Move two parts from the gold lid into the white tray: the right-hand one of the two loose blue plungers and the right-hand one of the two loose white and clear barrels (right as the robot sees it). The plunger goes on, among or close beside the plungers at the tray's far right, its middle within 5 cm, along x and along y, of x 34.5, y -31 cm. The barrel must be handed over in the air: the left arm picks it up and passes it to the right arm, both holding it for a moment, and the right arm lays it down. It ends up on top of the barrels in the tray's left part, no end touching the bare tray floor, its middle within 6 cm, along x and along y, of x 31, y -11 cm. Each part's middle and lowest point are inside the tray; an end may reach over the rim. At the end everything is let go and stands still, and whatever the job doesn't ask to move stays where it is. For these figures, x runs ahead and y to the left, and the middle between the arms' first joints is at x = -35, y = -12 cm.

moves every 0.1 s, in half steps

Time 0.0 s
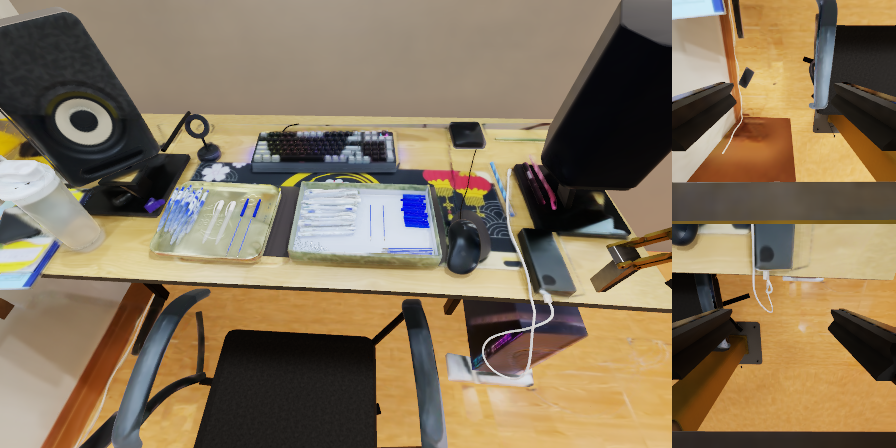C552 R601610299497600502600503494091e635559259 L364610293498600500600502494093e327563269

L508504505e504500502
R506502500 L534512522502496498500e515500509
R506502500 L565524544504490496500e529502516
R504500500 L592538564508488495500e544504523
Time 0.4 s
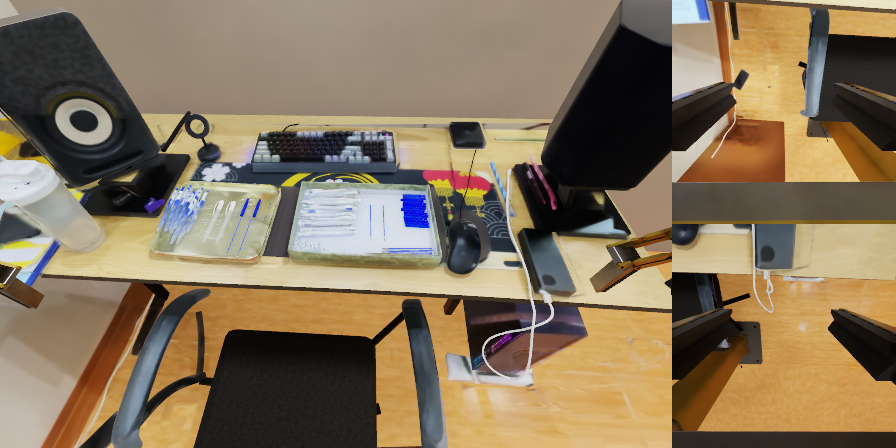C552 R600610299497600502600503495091e635559259 L370613298500600501600500498093e330564271

L612548583512486495500e556504528
L623556600518486497500e568502532
L630558616524490500500e576500533
L635556625532494502500e584498530
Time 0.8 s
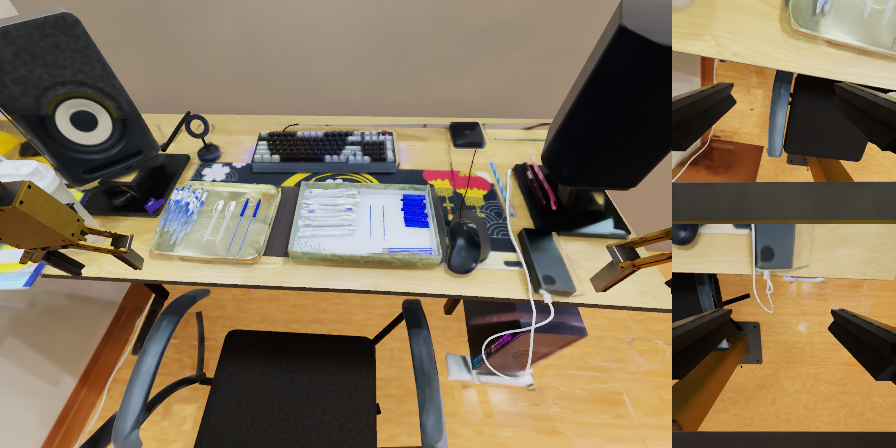C552 R600610299497600502600503494091e635559259 L397626323501598518599497510093e345564277

L635546631538500503500e588498526
L637534627542508503500e590496522
L638518621544514503500e587494516
L635502605542520505500e583492513
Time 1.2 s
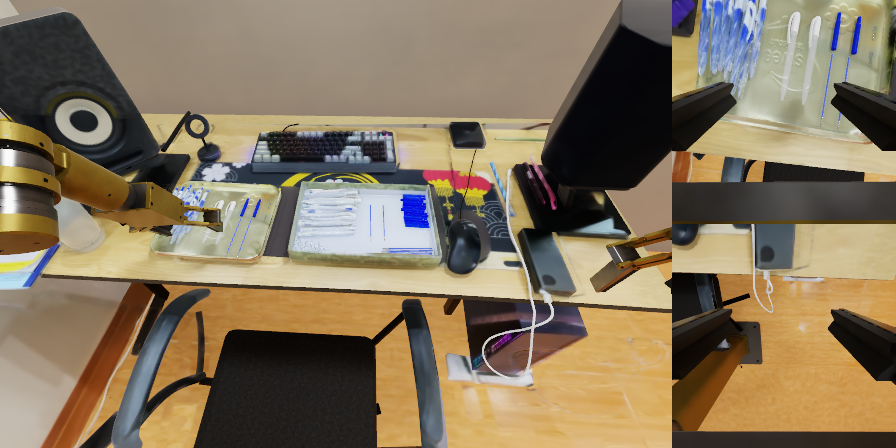C552 R600610299497600502600503494091e635559259 L424632351501588547600497504093e362564282

L628490586540522505500e575492509
L614484563534522504500e560492504
L591484540524520502500e544494501
L558488522514512501500e526496500
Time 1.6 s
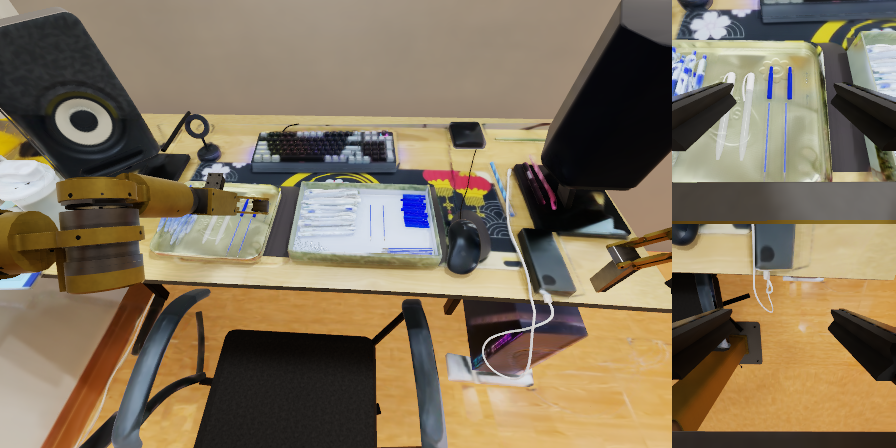C552 R600610299497600502600503494091e635559259 L445629363506576565599500490093e374562283

L526494506506504500500e512498501
L510498499
L506500498
L506500498
L504498498
L504498498
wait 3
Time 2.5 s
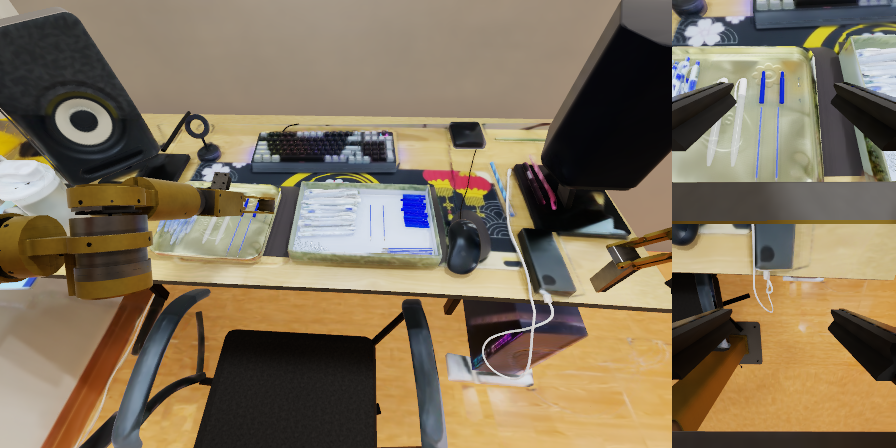C552 R600610299497600502600503494091e635559259 L447629364507575566599500489093e375562283

L500506504500502500460
L501512510500502500460
L501516510500500500460
L497516508500500500460
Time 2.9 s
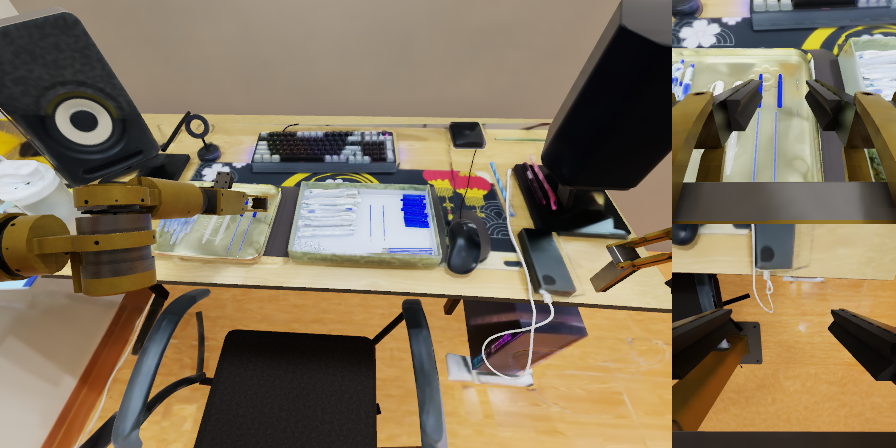C552 R600610299497600502600503494091e635559259 L447630366508574566599500488047e375562283

L498508504500500500474
L498508504500500500486
L500512506
L498510504
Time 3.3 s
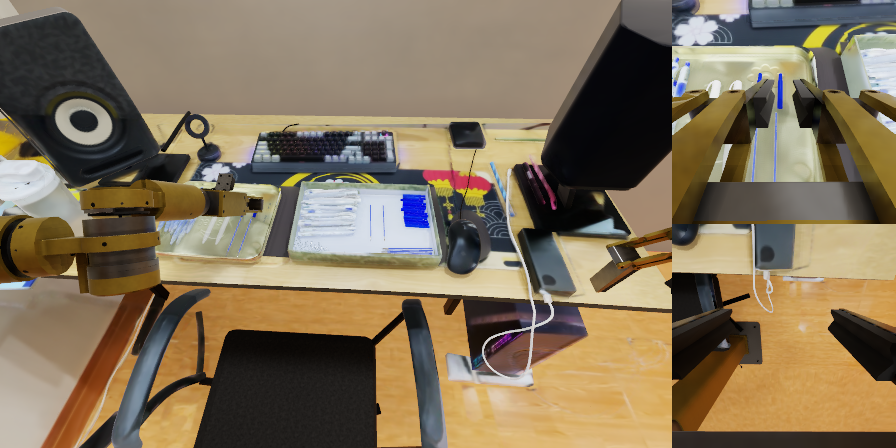C552 R600610299497600502600503494091e635559259 L447632367508574566599499488020e375563282

L498510502
L500510502
L498510502
L498506502
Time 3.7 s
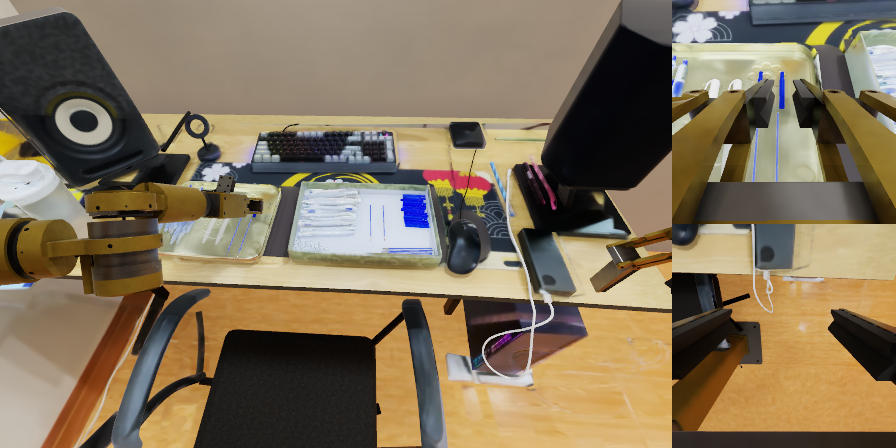C552 R600610299497600502600503494091e635559259 L447634368508574566599499488020e375563282

L500506502
L500508500
L498508500
L500508500
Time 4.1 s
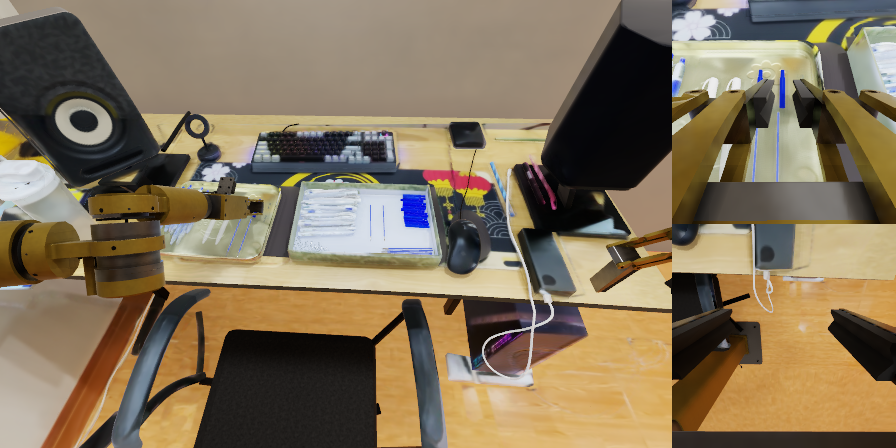C552 R600610299497600502600503494091e635559259 L447635368508574566599500488020e375564282

L500504502
L500504500
L500504500
L500506500
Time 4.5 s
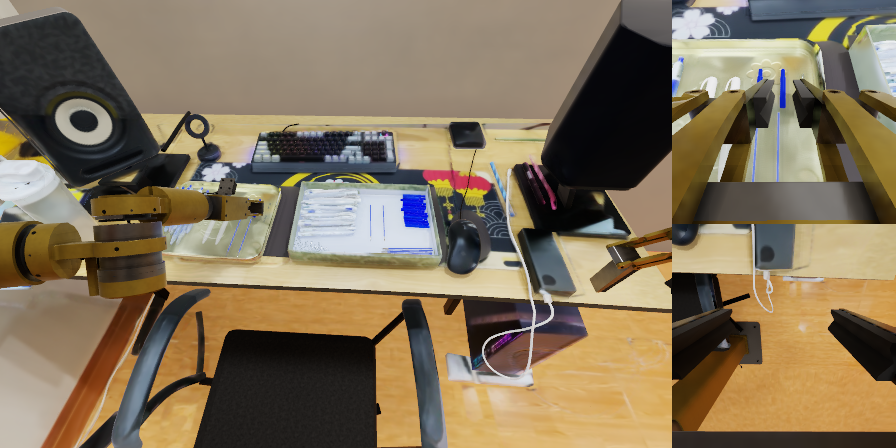C552 R600610299497600502600503494091e635559259 L447636368508574566599500488020e375564281

L500506500
L500506498
L500506498
L500506500
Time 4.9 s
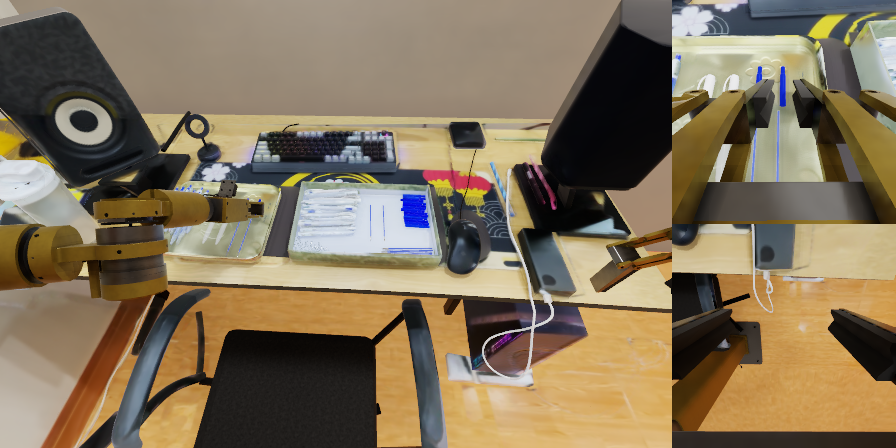C552 R600610299497600502600503494091e635559259 L447637368508574566599500488020e376565281

L500506500
L500506500
L500506498
hold
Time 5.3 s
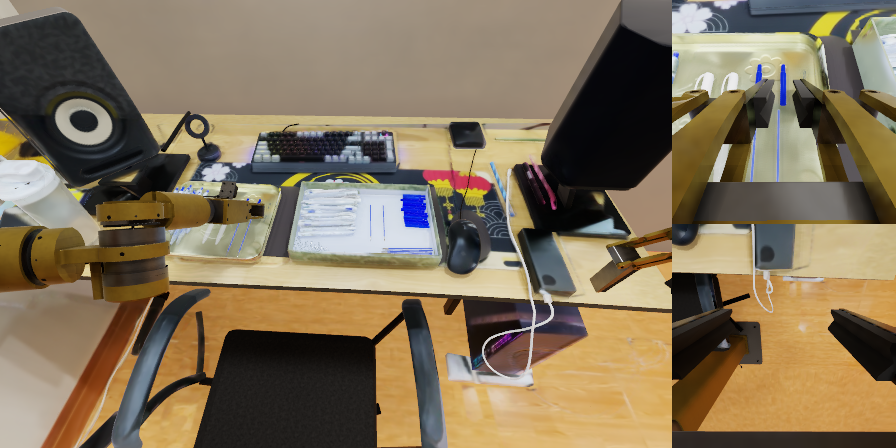C552 R600610299497600502600503494091e635559259 L446638368508574566599500488020e376565281

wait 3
L500502500
L500504500
hold
hold
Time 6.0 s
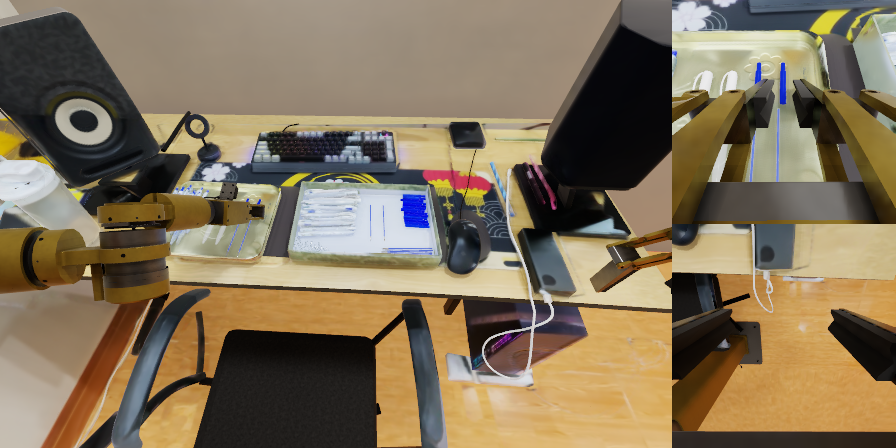C552 R600610299497600502600503494091e635559259 L447639368508574566599500488020e376565281

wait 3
L500500500500500500495
L500500500500500500495
L500500500500500500493
L500500500500500500494
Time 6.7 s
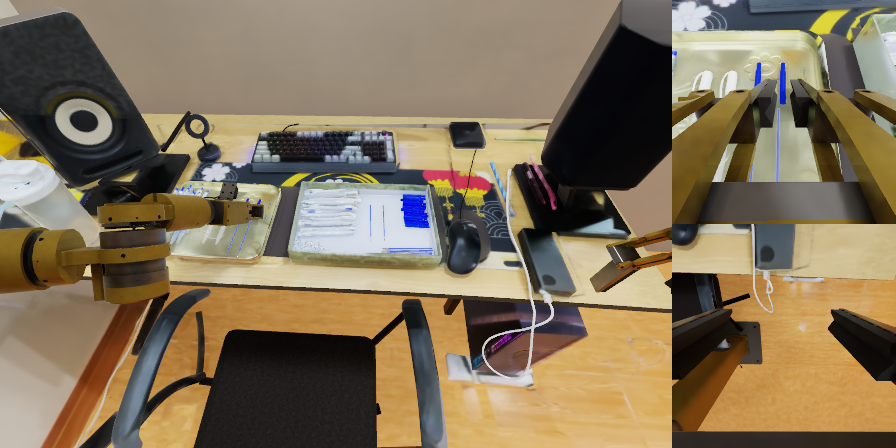C552 R600610299497600502600503494091e635559259 L447639368508574566599500488013e376565281

L500500500500500500495
L500500500500500500495
L500500500500500500495
L500500500500500500495
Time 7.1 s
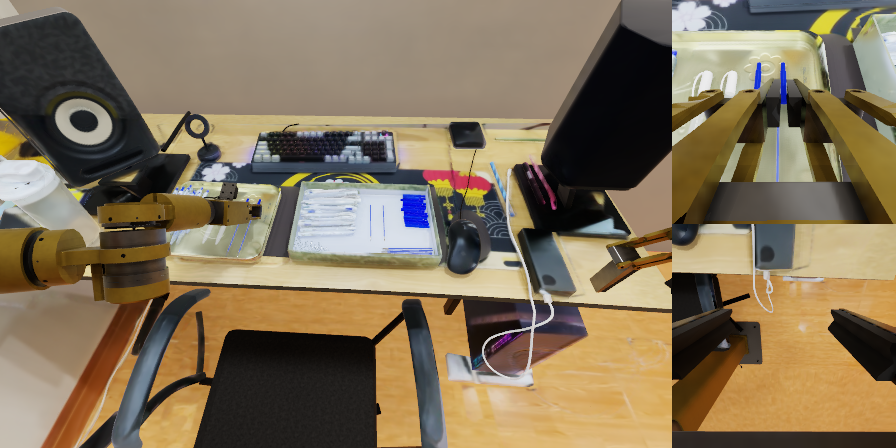C552 R600610299497600502600503494091e635559259 L447639368508574566599500488006e376565281

L500500500500500500495
L500500500500500500495
L500500500500500500495
L500500500500500500507
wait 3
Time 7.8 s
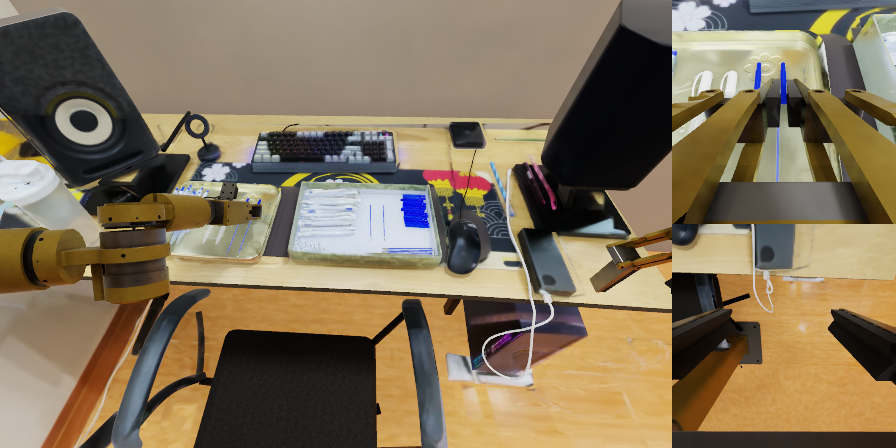C552 R600610299497600502600503494091e635559259 L447639368508574566599500488006e376565281

L500464502e499484510
L502396502e496458524
L504376502e496450526
L506426504e497472514
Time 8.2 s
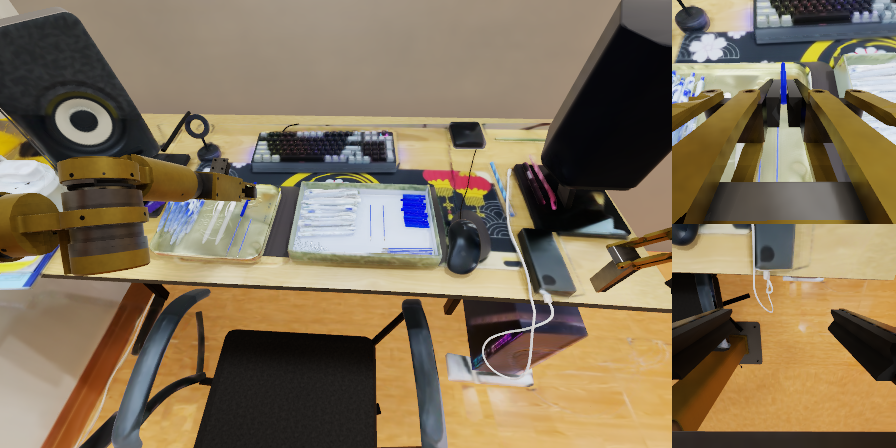C552 R600610299497600502600503494091e635559259 L447622368508574566599500488006e376559284

L502480504
hold
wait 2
L508500501500502500500e502502500
L532506504502508498500e512504497
